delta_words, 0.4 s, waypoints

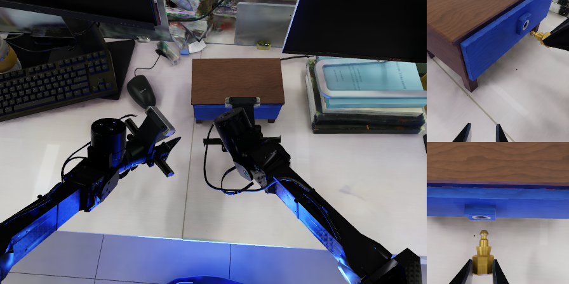R 61 686 301, -1 78 63, 100 0 2, 18. L -96 677 286, 67 50 55, 63 -1 -77, 20. Camera 769, 0 93 37, 100 0 0

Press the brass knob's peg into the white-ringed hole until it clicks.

R right 2 up 7 away 8 tipaway 1 close 18 L right 0 tipaway 0 open 1
